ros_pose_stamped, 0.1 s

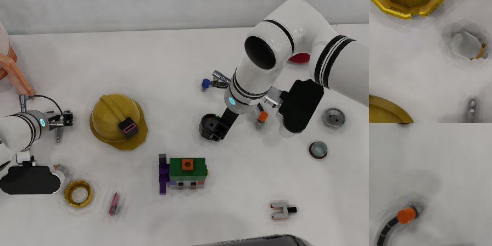R 422 -94 49, 10 12 -99, -78 62 -1, 35. L 504 236 17, 56 -8 -83, 11 99 -2, 28. Camera 98 21 775, 43 -5 -90, -12 -99 0
right_pose: {position: {x: 0.4221, y: -0.0943, z: 0.0491}, orientation: {x: -0.433, y: 0.898, z: 0.031, w: 0.073}}
right_gripper: {position: 0.0349}
left_pose: {position: {x: 0.5038, y: 0.2361, z: 0.0170}, orientation: {x: 0.052, y: 0.954, z: -0.026, w: 0.294}}
left_gripper: {position: 0.0276}

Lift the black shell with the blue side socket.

right_pose: {position: {x: 0.4218, y: -0.0944, z: 0.0493}, orientation: {x: -0.434, y: 0.898, z: 0.032, w: 0.070}}
right_gripper: {position: 0.0355}
left_pose: {position: {x: 0.5045, y: 0.2381, z: 0.0164}, orientation: {x: 0.051, y: 0.954, z: -0.027, w: 0.295}}
left_gripper: {position: 0.0283}
